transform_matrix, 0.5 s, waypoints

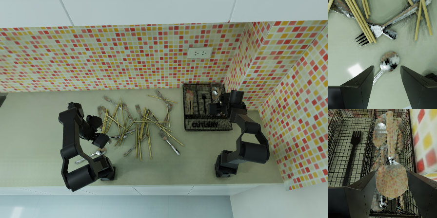R 341 -335 66, 68 -2 -73, 0 -100 3, 37. L 144 339 92, 0 -5 -100, -47 -88 4, 36. Camera -192 -15 896, 54 1 -84, -2 -100 -3
right matrix: 0.730 0.004 0.683 0.341 0.023 -1.000 -0.019 -0.335 0.683 0.030 -0.730 0.066; gripper: 0.037
left matrix: 0.882 -0.471 0.003 0.144 -0.471 -0.881 -0.052 0.339 0.027 0.044 -0.999 0.092; gripper: 0.036

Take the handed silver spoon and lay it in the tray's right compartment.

right matrix: 0.730 0.003 0.683 0.346 0.019 -1.000 -0.016 -0.334 0.683 0.025 -0.730 0.049; gripper: 0.052
left matrix: 0.509 -0.861 0.026 0.067 -0.855 -0.508 -0.102 0.450 0.100 0.030 -0.994 0.075; gripper: 0.037
